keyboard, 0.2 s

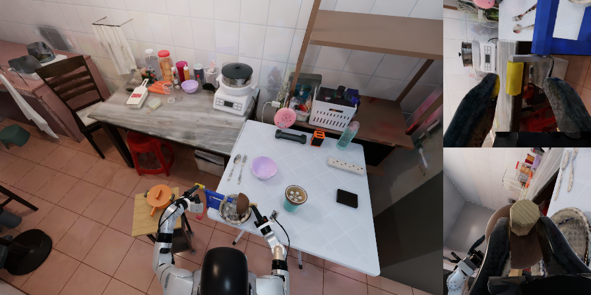R 132 914 405, -44 -13 89, 22 94 25, 25. L -131 880 472, 50 37 78, -10 92 -38, 46. Camera 1034, -1 76 65, 100 2 0

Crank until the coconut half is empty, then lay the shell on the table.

R> d5 r11 s1 k3 q1 l9 x25 L> d5 r6 s23 k8 e3 l9
